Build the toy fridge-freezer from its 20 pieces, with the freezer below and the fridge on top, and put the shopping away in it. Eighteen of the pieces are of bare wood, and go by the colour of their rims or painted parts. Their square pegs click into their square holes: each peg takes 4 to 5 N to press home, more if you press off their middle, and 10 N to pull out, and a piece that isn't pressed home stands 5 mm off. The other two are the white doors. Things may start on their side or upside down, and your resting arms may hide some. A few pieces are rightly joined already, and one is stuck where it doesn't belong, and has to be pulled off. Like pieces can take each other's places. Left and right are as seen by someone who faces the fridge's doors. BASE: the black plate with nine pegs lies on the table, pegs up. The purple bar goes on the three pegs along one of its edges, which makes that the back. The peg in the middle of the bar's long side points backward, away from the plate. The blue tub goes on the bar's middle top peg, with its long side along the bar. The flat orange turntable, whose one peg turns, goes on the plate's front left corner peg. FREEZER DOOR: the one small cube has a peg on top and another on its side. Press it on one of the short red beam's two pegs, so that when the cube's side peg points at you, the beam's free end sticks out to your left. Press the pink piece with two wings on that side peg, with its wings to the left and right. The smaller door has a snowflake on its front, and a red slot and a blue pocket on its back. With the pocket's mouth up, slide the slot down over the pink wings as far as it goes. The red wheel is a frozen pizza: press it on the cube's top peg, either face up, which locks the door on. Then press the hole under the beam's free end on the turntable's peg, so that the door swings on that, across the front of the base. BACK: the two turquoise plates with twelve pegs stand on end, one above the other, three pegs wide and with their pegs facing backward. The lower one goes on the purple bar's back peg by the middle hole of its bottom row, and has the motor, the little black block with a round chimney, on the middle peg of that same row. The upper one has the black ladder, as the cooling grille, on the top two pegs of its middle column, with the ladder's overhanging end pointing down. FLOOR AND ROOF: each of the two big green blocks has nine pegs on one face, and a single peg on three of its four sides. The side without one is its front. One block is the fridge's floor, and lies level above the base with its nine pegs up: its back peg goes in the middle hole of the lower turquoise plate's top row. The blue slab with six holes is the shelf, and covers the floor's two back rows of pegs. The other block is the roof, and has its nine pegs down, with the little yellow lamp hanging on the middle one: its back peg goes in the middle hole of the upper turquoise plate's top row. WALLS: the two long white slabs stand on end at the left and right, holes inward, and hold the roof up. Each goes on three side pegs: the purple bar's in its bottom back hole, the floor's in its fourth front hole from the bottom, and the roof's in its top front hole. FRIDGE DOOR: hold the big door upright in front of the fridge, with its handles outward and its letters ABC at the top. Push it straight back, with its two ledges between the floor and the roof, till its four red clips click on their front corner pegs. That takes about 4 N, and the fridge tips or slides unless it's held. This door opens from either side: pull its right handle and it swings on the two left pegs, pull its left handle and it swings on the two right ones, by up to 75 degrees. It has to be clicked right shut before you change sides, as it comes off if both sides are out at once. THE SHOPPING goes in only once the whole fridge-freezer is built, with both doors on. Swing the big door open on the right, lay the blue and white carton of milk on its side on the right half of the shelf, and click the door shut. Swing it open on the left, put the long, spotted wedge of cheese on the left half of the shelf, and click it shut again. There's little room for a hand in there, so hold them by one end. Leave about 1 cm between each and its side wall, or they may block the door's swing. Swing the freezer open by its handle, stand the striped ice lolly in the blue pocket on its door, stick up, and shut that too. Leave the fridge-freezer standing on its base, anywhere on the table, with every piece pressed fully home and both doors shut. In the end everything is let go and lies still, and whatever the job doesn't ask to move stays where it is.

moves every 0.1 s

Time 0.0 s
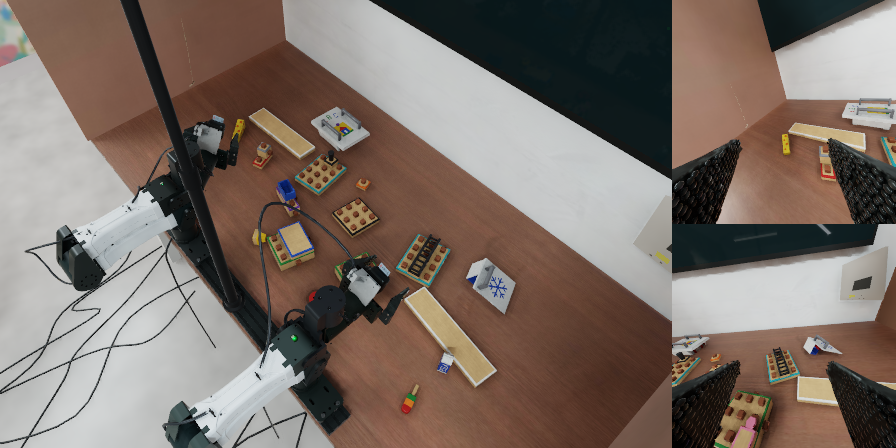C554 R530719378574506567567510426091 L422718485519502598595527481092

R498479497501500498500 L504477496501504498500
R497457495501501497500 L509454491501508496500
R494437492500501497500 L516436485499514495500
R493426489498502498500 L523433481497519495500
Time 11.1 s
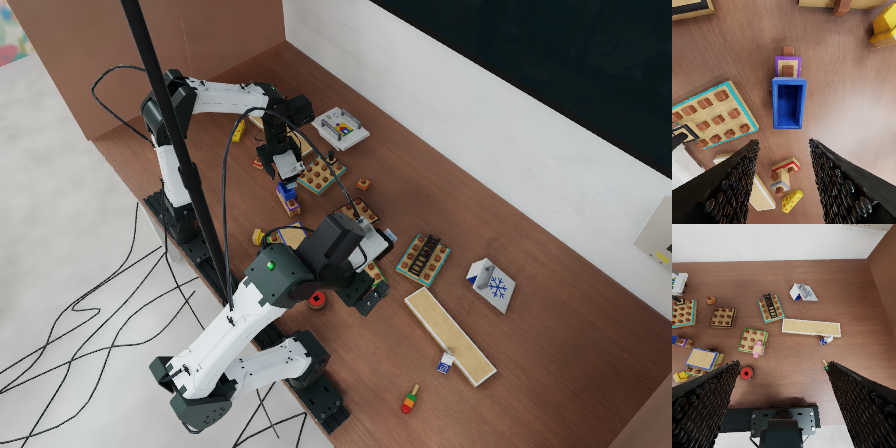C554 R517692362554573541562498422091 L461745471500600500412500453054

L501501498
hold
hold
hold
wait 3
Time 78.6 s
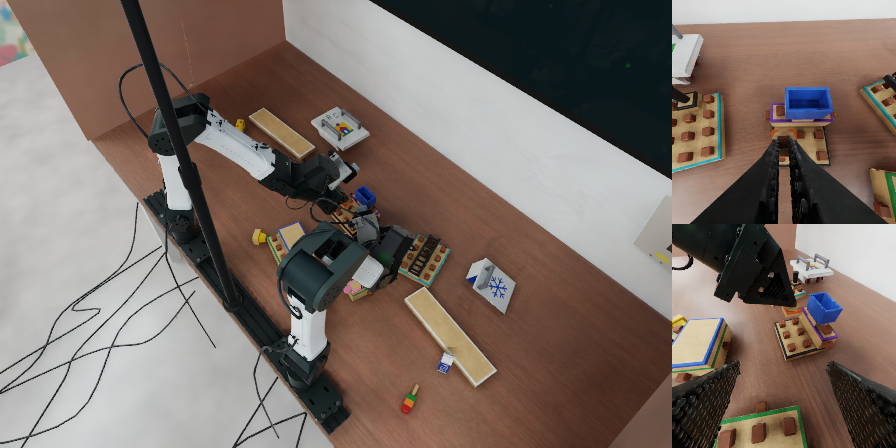C554 R513747424472545585594497533091 L505746452560569541558499418012

R498501498500499503500 L491507497
R498501498500499503500 L491507497
R498501498 L494505497
R498501498500499503500 L497501499
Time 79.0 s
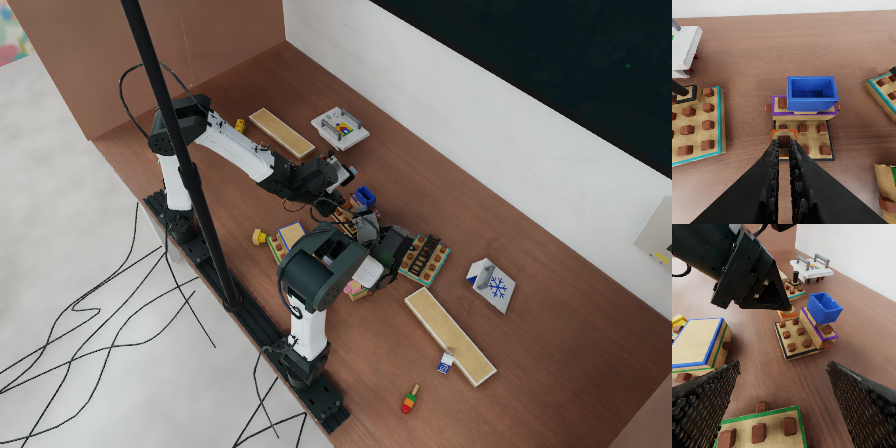C554 R513747424472545585594497533091 L503748451558570541558500419012

R498501498500499503500
R498501498
R498501498
R499501499
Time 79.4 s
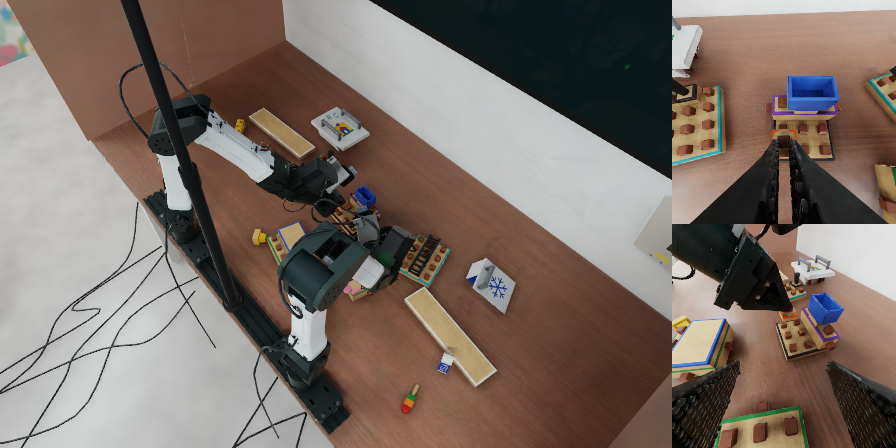C554 R513747423471544585594498534091 L503749451558570541558500419012

R499501499
R499502499 L500498500
R499502499 L500498499
R499502499 L500497499
L500498500
L500497500
L500497500
L501497500
L501497500
L501497500
L499500499
L497503499
L496505498
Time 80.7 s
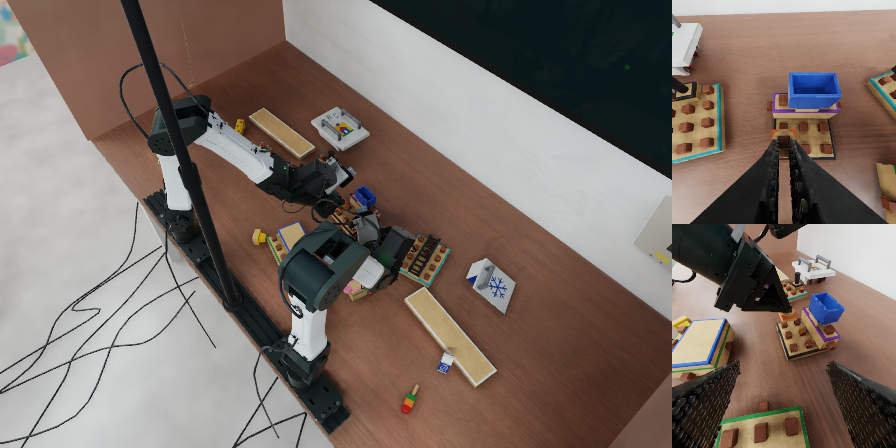C554 R512747423470544585594499534091 L502750451558570541558499419012

L496504498
L498504498
L499504499
L499504499
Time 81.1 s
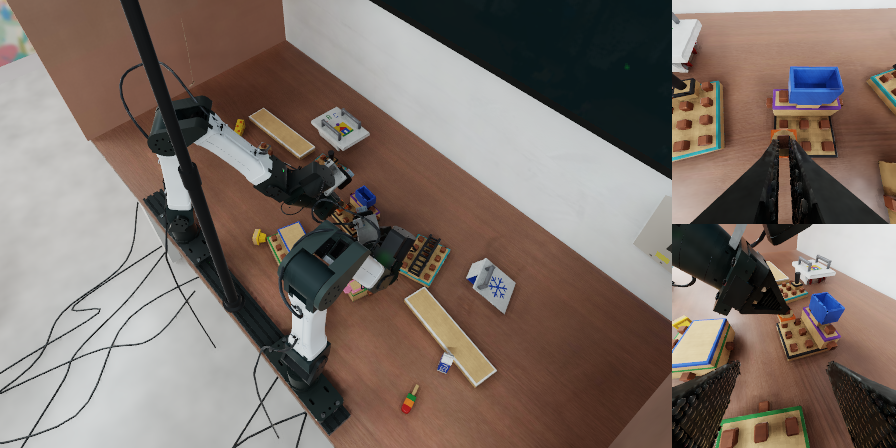C554 R512747423470544585594499534091 L502750450559570541558499419012

L499506499
L499506498
L499505499
L499506499
